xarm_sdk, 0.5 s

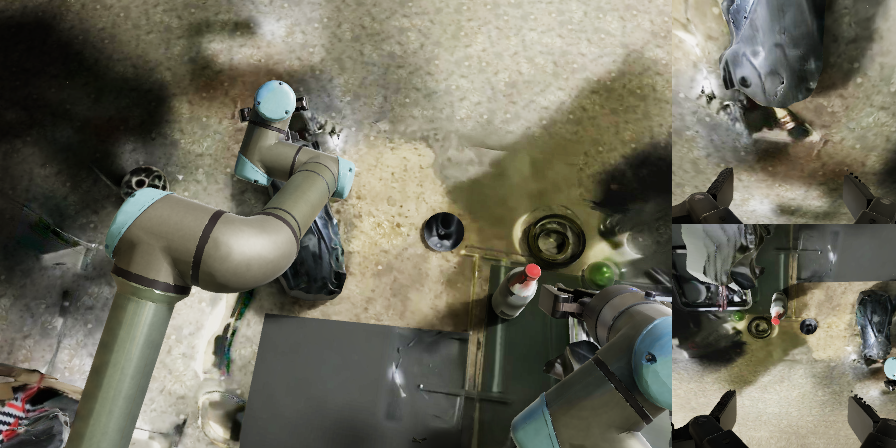R 377 -294 797, 48 -2 -88, 1 100 -2, 88. L 900 249 224, 42 16 -89, -36 93 0, 88. Camera 60 -14 1724, 37 5 -93, 14 -99 0
right.set_servo_cartesian([376.6, -294.4, 796.5, -178.8, 28.4, -179.8])
right.set_gripper_position(850)
left.set_servo_cartesian([899.7, 249.2, 224.0, -179.8, 26.7, -158.9])
left.set_gripper_position(850)

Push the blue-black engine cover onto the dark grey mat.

left.set_servo_cartesian([951.4, 246.3, 141.8, -179.7, 26.5, -156.5])
